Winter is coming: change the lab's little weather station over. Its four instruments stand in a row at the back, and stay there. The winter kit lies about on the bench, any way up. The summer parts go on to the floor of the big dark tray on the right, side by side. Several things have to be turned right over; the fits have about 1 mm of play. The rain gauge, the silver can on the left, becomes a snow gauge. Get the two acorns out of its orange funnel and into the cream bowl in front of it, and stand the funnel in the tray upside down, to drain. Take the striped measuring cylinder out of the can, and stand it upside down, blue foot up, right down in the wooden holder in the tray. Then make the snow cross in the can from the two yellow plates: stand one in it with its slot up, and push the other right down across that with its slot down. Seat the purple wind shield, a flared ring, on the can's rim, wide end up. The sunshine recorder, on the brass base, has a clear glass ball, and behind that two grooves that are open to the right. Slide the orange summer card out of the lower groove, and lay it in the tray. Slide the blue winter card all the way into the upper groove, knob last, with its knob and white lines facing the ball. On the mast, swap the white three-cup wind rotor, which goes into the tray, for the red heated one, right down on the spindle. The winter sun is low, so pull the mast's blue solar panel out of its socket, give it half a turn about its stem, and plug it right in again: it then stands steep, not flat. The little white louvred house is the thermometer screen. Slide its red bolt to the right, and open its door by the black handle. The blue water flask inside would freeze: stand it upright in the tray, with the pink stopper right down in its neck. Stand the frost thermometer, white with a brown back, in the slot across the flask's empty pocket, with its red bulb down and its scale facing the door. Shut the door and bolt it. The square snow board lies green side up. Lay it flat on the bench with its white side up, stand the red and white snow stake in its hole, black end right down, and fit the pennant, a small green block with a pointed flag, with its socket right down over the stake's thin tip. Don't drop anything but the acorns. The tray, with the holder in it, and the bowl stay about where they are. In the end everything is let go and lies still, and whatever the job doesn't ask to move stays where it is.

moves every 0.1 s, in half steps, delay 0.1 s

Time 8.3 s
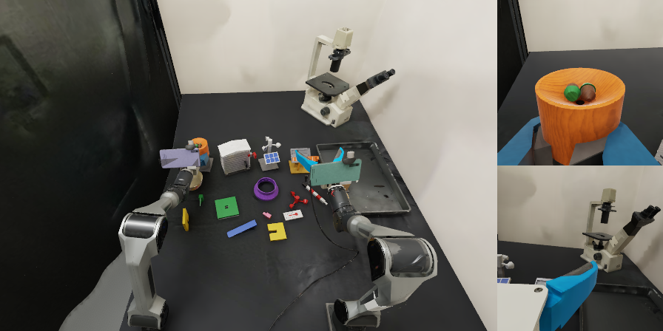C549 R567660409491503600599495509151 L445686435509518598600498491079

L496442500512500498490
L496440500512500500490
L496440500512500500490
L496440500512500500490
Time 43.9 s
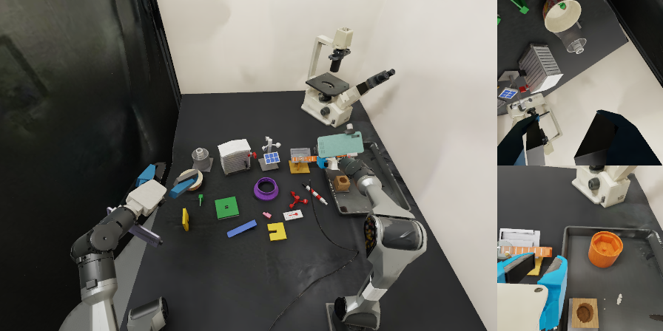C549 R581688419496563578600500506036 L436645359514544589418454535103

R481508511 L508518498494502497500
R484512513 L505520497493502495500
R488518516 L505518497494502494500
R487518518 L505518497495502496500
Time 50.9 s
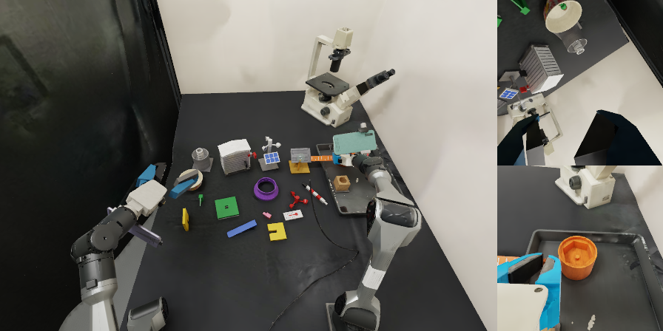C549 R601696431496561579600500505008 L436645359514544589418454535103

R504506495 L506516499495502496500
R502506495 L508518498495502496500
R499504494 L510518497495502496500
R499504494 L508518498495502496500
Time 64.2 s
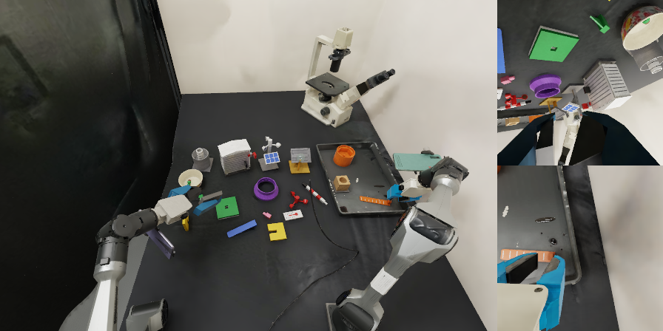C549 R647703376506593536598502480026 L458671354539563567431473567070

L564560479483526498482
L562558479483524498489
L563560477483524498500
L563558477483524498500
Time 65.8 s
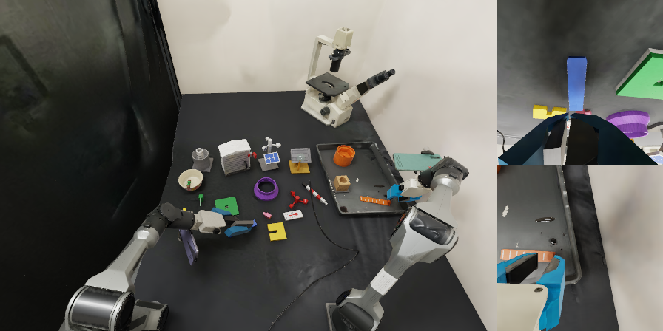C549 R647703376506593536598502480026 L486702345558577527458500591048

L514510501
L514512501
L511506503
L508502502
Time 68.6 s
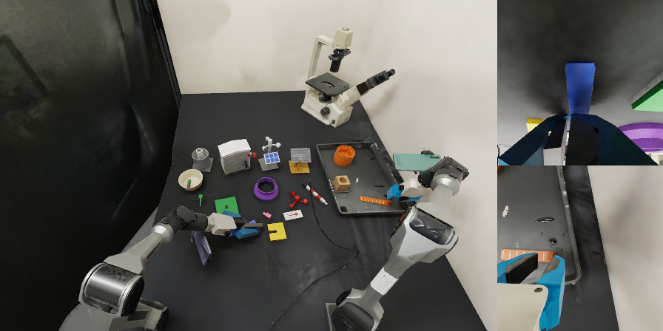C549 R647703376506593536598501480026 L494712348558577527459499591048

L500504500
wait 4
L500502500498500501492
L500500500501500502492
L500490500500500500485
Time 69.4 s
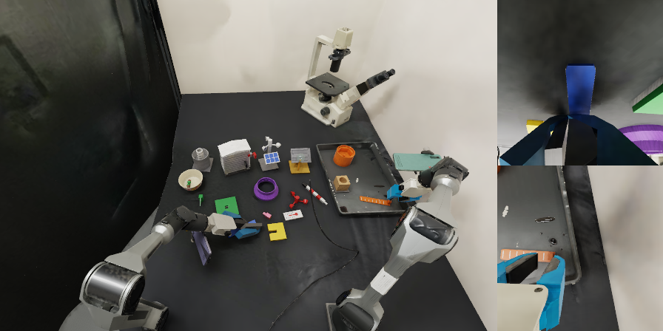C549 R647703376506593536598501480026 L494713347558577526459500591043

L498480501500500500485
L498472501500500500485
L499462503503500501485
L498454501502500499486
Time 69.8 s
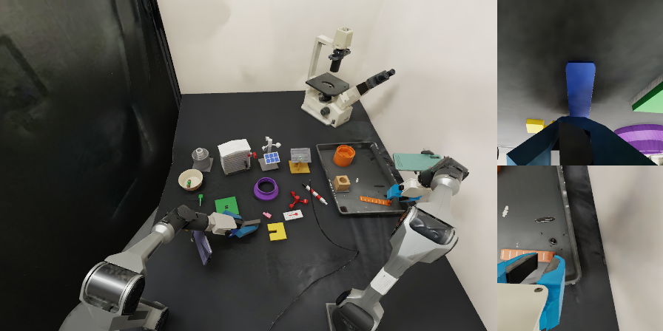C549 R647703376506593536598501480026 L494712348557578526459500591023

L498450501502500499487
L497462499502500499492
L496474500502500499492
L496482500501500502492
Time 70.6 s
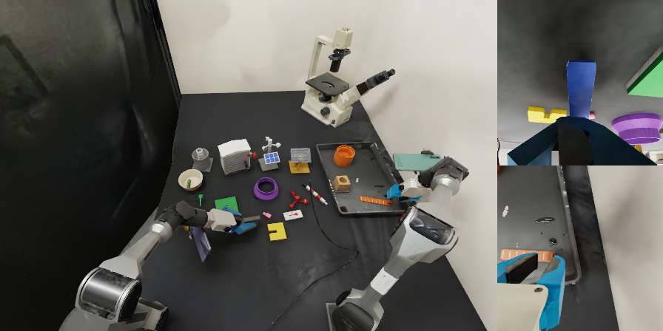C549 R647703376506593536598501480026 L494706348557578526458500591021

L500486500
L500486500
L500486500
L500486500
L500488500
L500492500
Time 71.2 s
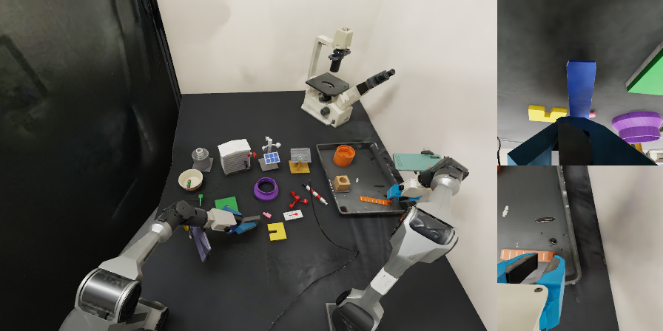C549 R647703376506593536598501480026 L494706348557578526459500591021

L498496501
hold
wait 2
R489484492501502502500 L502480503500494496490
R479468487503504505500 L505462504500490491490
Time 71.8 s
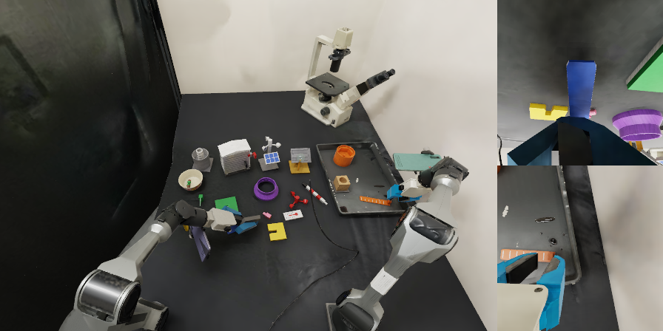C549 R647703376506593536598501480026 L494704348557578526459499591021

R455454484509506511500 L510452506495482487490
R434450484511510517500 L516452507490478483490
R433456487511512519500 L516462507490478483490
R427462488513514523512 L517466506490478483490
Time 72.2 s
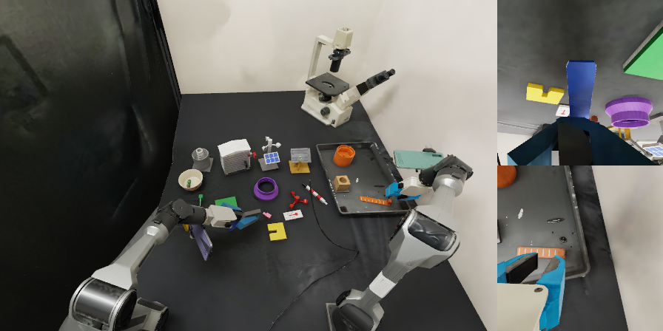C549 R642697375504592538598505479026 L495698349559575530452503588021

R421466489512514525512 L520466507488478482490
R415466490513514527506 L523464508487476480490
R439474493509512520500 L518472508491482484490
R437474494509512520500 L518472508491482484490
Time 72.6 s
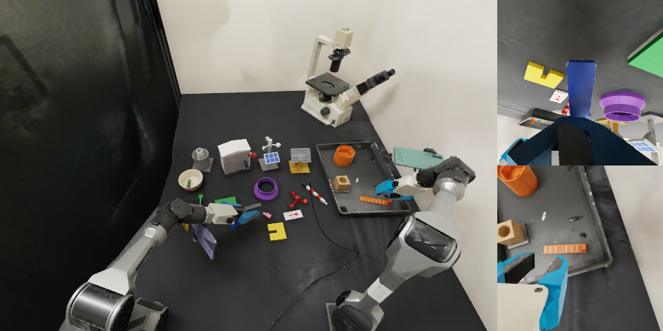C549 R629689373495590544594518473038 L497693349562572532442515580021

R430472493511512524500 L520470512490480483490
R414468493513514527500 L521466513488476479490
R434474496510510522500 L517472514493482483490
R434474496510510522500 L517472514493482483490
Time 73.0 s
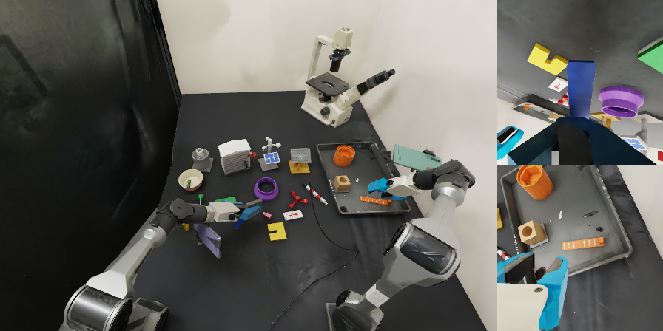C549 R618685372489586549590529468038 L500689350564569534435525572021

R425474496511510524500 L517470514492480482490
R412470494511512528500 L519466514488478479490
R430474498508510523500 L516472512491482484490
R428472499509510525500 L516472512490482483490
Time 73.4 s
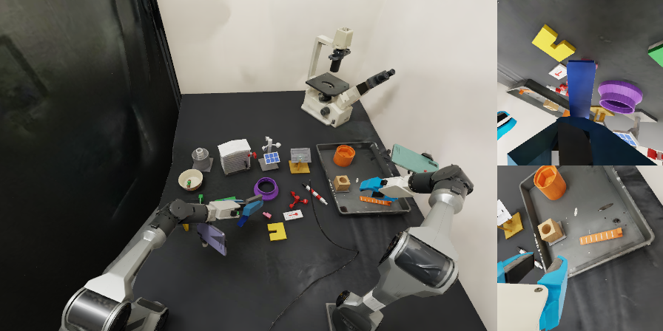C549 R609681371484583553586539466038 L502686351566566536432533565021

R421470498510512526500 L517468514489480481490
R409466496510512531500 L519466514488478479490
R430474498509510525500 L514472513493484483490
R430472498507508526500 L514472513493484483490
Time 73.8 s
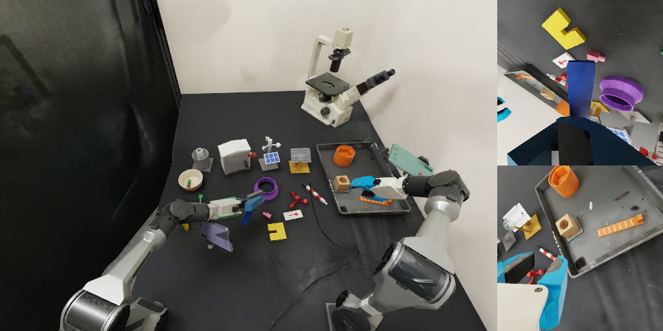C549 R597676370477577559577552463038 L504682352568562538429544555021

R423470497508510527500 L516470512489482481490
R410466495509510532500 L517466514486478478490
R428474499507508526500 L514470513490484483490
R430472498507508528500 L514470513490484483490
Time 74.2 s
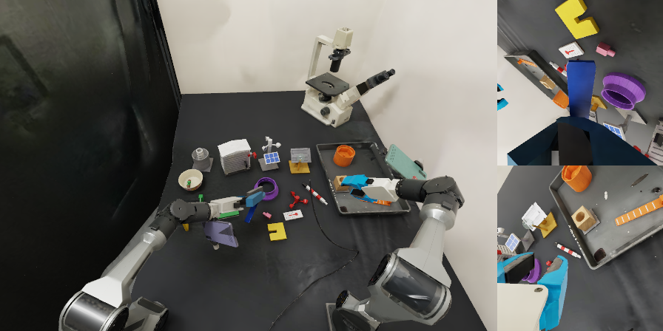C549 R586671369471572563569562462038 L506679352570559540429554545021

R423468497508510530500 L516468512489484481490
R411464497508510535500 L517464514487480477490
R433472498506508527500 L513472511490484483490
R436470499506508527500 L513470511489484481490
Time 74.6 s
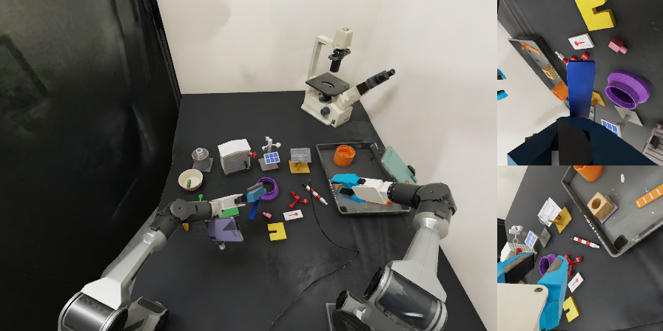C549 R575667368464565567558571462038 L508675353572555542431563535021

R428466499508508530500 L514468513488484479490
R418462497508508535500 L516464512487482477490
R416458496507510537500 L518462513484480475490
R416456496508510539500 L517460514483480473490
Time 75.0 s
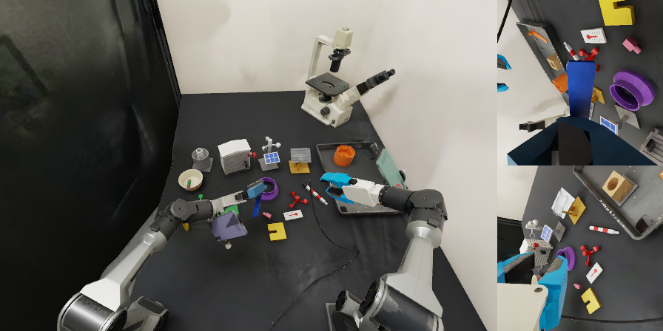C549 R564662367457558569547580462038 L510671354573552544435572523021

R423458497507510537500 L516462512484480475490
R425458496505510538500 L516460512484482475490
R425456496504510541500 L517460514483480473490
R432460497503508539500 L516462512484482475490
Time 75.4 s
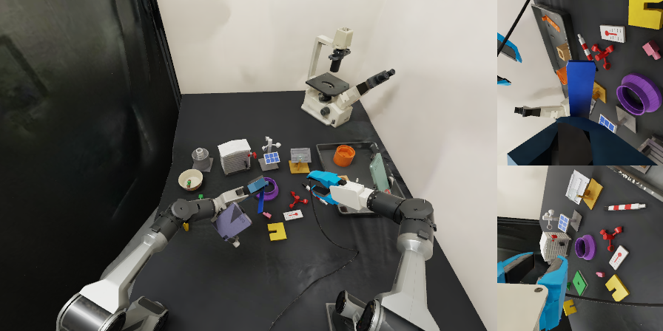C549 R550656365450548572531588463038 L513666355575547546443582509021

R432460497502508540500 L517460514480480472490
R431460495500508541500 L518456513477480467490
R452468499500506532500 L513464511484484475490
R459474504498506529500 L513464511481484474490
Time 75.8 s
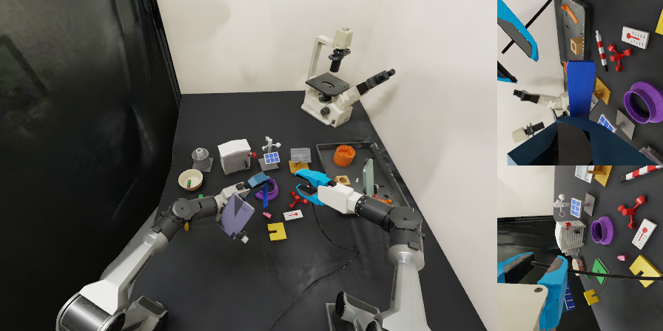C549 R538651363443537573513592463038 L515661356577541548456590494021

R461478508499504528500 L516460512479484470490
R467484514497504524500 L518454513473482464490
R475490516499504519500 L518456513473480464490
R488494516498504513500 L513468511479484475490
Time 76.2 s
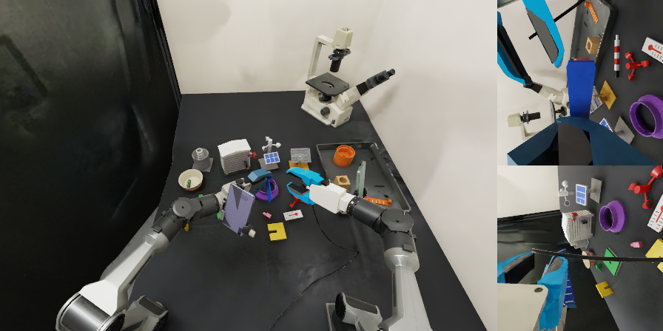C549 R531648363439531573503593463038 L518655357579535550472594479021

R499500514496506509500 L511476512482488480490
R504504511496506509500 L510476510485490481490
R503502510495504507500 L510480510486490483490
R505504509497504506500 L509488511488492486490
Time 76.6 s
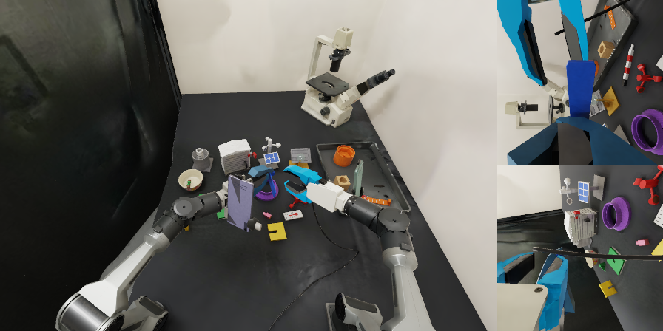C549 R530647364439530573501593463038 L520650357580531551485593468021

R505502509497504506500 L508488510488492486490
R504502507497504506500 L509488511488492486490
R504502507497504506500 L507492512491492489490
R504502507497504506500 L507494512492492490490
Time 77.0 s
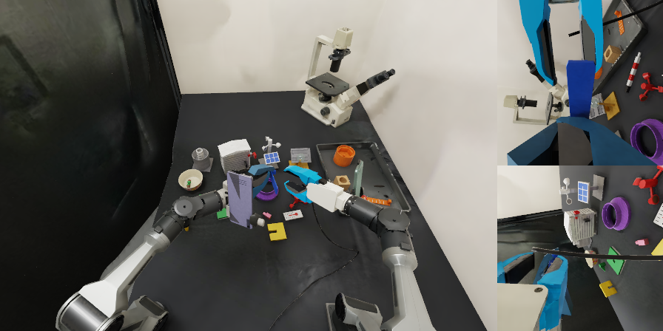C549 R530648364439530573501593463038 L521648357581528552493592461021

R504502507497504506500 L506494510491494491490
R504502507497504506500 L504498511493494492490
R504502507497504506500 L503500510495496496490
R504502507497504506500 L501506511
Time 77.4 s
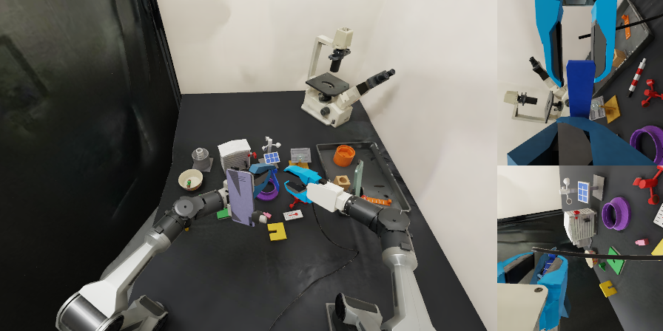C549 R530648364439530573501593463038 L522646357581526553498591458021

R504502507497504506500 L501508511
R504502507498504505500 L503508510
R503502505 L502508508
R502502503 L502508508
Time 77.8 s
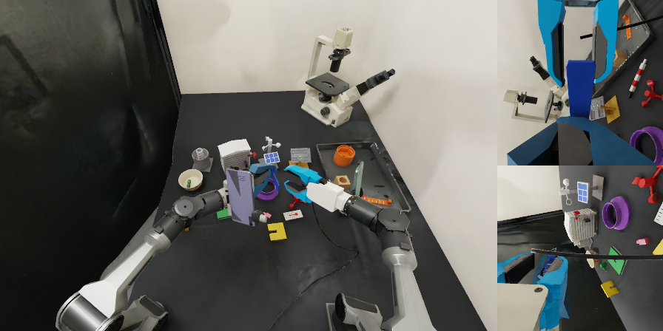C549 R530648365439529574499593463038 L522646357581526553499590457021

L503508510
L503508510
L501508511
L501508511
L502508508
L502508508
R490504510 L503508510
R481506520498500497500 L501508511
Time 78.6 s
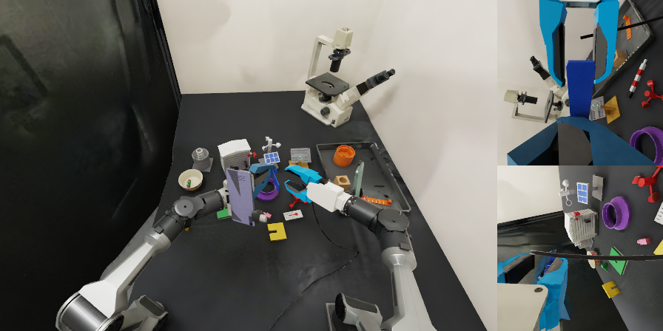C549 R530648365439529574497593462038 L522646357581526553499590457021

R476510527 L502508508
R477506529 L502508508
R488500523501504497500 L502508508
R489494522 L501508511
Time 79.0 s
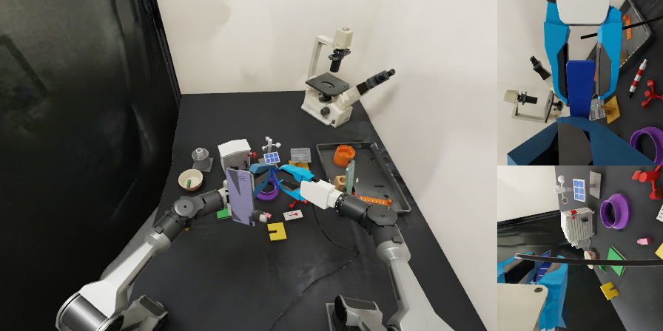C549 R526651369439531573499592460038 L522645357581526553499590457021

R491490521 L501508511
R490492519 L502508508
R491492517 L502510508
R491490517 L502510508
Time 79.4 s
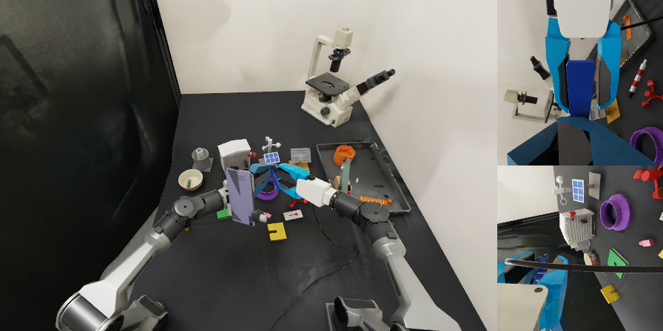C549 R524653371441532574499591460038 L522645357581526553499590457021

R491490517 L503508510
R491490517 L501510511
R493488513 L501510511
R498486508 L500510509
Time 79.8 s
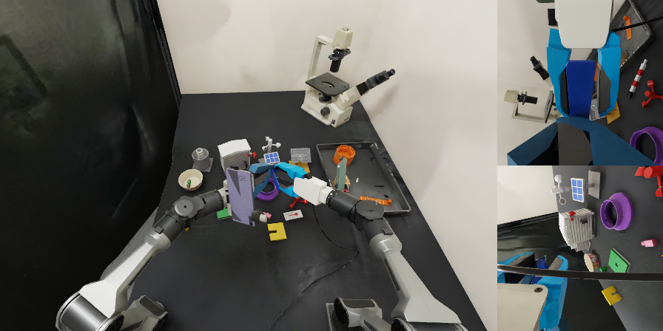C549 R523654373441532574498591459038 L522645357581526553499590457021

R498484505 L502510508
R500484504 L502510508
R500484504 L502510508
R499484503 L502510508
R499486503 L502510508
R499486503 L500508509
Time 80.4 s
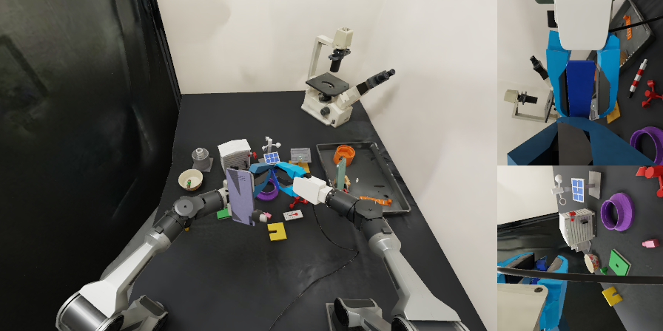C549 R522654374441532574498591459038 L522645358581526553499590457021

R499486503 L500508509
R500486504 L500508509
R500486504 L502508508
R499486503 L501506506
R499484503 L499506507
R499484503 L500506509
R499486503 L501506506
R499486503 L501506506
R499486503 L501506506
R499484503 L499506507
R499486503 L499506507
R499488503 L499506507
R501490502 L501506506
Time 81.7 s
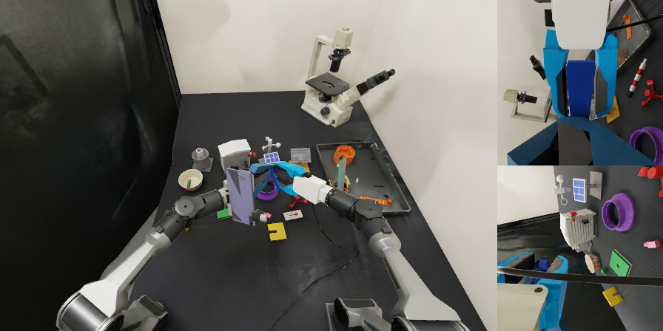C549 R522653374441531574498592460038 L522646358581526553499590457021

R500490500 L501506506
R498490501 L501506506
R499490503 L501506506
R501490502 L501506506
R501490502 L501506506
R500490500 L501504506
R501490502 L501504506
R501490502 L500504504
R501490502 L500504504
R500490500 L500502504
R500490500 L498502505
R501490502 L500502504
R501490502 L500502504
R500492500 L500502504
R500490500 L500502504
R501492502 L500504504
R501492502 L502504503
R500490500 L500502504
R500492500 L500502504
R501490502 L500502504
R501490502
R500490500
R501492502
R501492502
R500492500
R500492500
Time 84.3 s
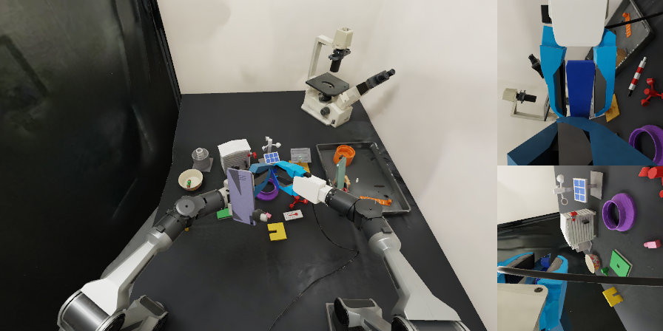C549 R522653374441531574498592460038 L522647359580527553498590457021

R500492500
R501492502
R501492502
R500492500
R500492500
R500492500
R500492500
R501492502
R500492500
R500492500
R501492502
R501492502
R500492500503498498492
R501492502503498498492
R501492502503500498485
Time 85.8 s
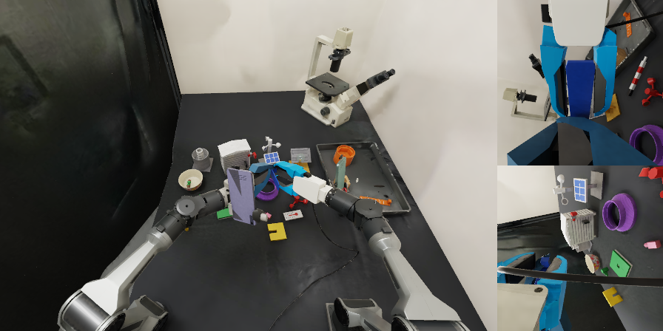C549 R522653374441531574499592460033 L522647359580527553499590457021

R501492502502500499485
R501494502502500499485
R500492500500500500488
R500494500500500500491
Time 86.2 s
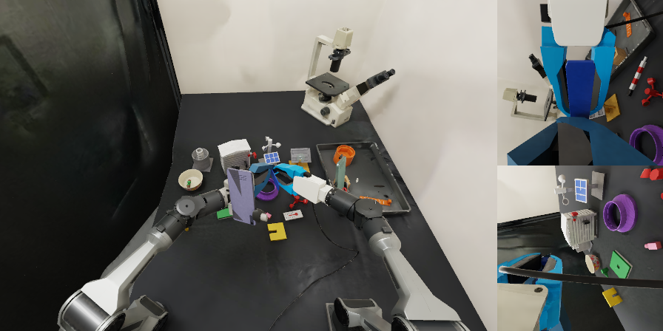C549 R522652374441531574499592461013 L522647359580527553499590457021

R501494502502500499491
R503494501502500499495
R500496500502500499495
R500494500500500500495
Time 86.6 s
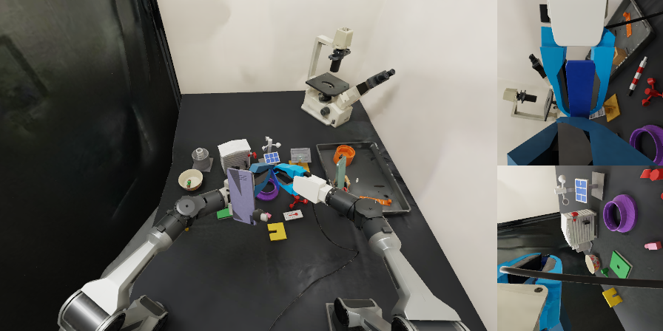C549 R522652374441531574499592461012 L522647359580527553499590457021

R500496500
R500496500
R500494500
R502496499
R500494500 L500500500500500500528
R500496500 L500500500500500500528
R500496500 L500500500500500500518
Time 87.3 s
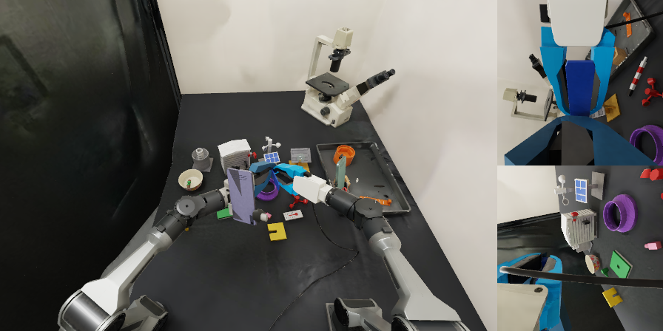C549 R522652374441531574499592461012 L522647359580527553499590457038

R500496500
R500496500
R500496500
R500496500
R500496500 L482496487
R500496500 L464492476
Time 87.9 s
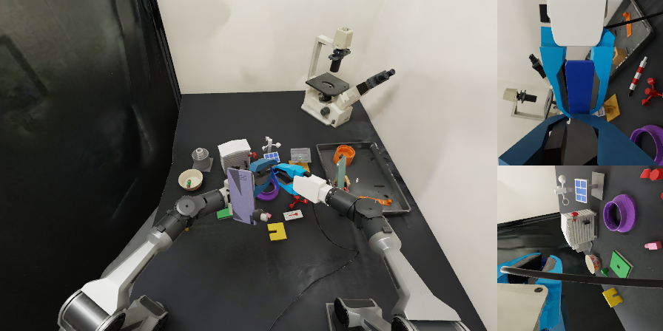C549 R522652374441531574499592461012 L522647359580527553499590457048

L445488462
L433486450
R520506498504506495490 L424490450499498503500
R539514497506510490490 L419494458499494507500
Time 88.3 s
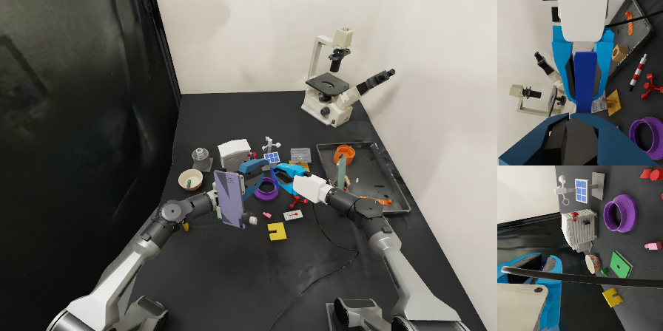C549 R523652374441531575499592461012 L513643354580525555500591458048

R537514496504510491490 L439502472499494507500
R547520494505514488490 L434510488500490509500
R558526493507516484490 L426518498500486512500
R569534492507520480490 L412520503501482513500
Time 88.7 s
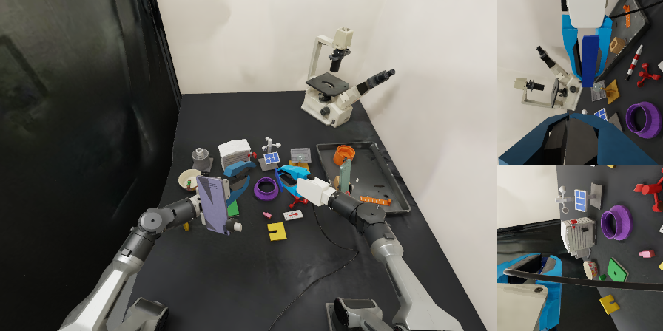C549 R528654374447532578502593463012 L502641351577527559499592460048

R554526495506514485490 L436518499500486512500
R557526496506516485490 L435518502498486513500
R565530494507518480490 L427522504499482514500
R578534491508522477490 L414522509498478517500
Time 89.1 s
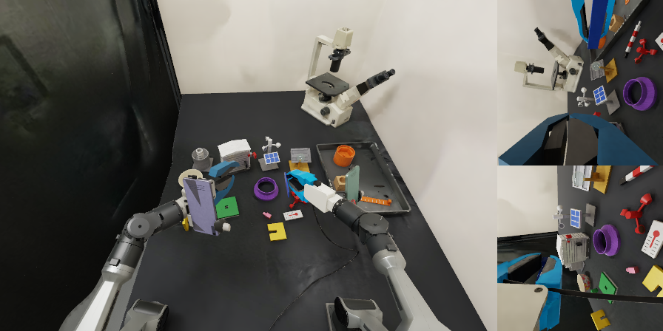C549 R536659373456534583507594466012 L491642353569530566497592461048

R563524495506518483490 L434518505498482513500
R563526495505518484490 L432518506497482511500
R569528492504520482490 L423516506498480513500
R579534490504522477490 L413516507497476515500
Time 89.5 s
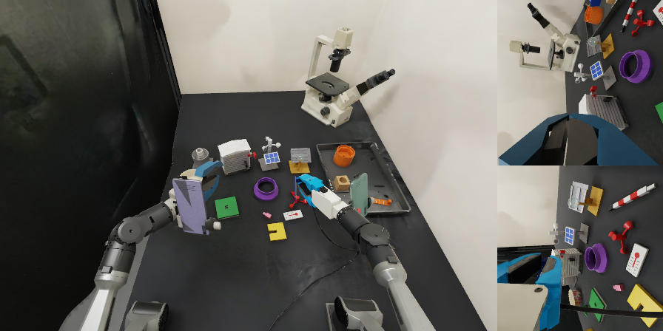C549 R546663372468535588513594468012 L479644355559535573495592460048

R562526493504518482490 L433514503498482513500
R564528492503516480490 L431512504497480511500
R569530489502518478490 L424510503498478513500
R577534487501520477490 L412510506496474514500
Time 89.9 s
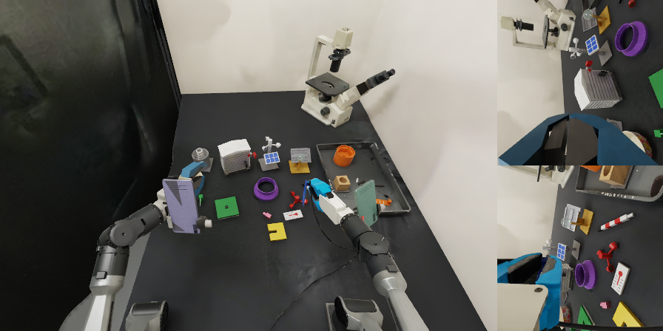C549 R556668371481537591520592467012 L467646356548539578493591459048

R563526490501518481490 L432508501497480511500
R567528488499516478490 L432508501497480511500
R572532485497518474490 L425508500497476511500
R574536482496518472490 L419508502495474512500
